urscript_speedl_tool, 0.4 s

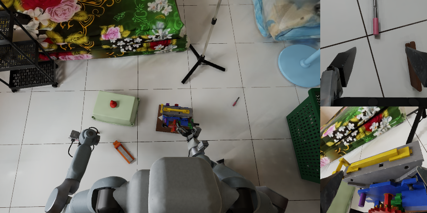R 146 1250 341, -26 32 91, 88 47 8, 100. L -522 1422 252, -45 89 12, 24 -2 97, 67. Camera 1515, 0 95 32, 100 0 0

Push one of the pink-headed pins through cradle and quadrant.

speedl(in_tool([0.000, 0.000, 0.000, 0.00, 0.00, 0.00]), a=5) # right
rq_move(1) # right
speedl(in_tool([0.002, -0.001, 0.050, 0.02, 0.01, -0.02]), a=5) # left
rq_move(84) # left
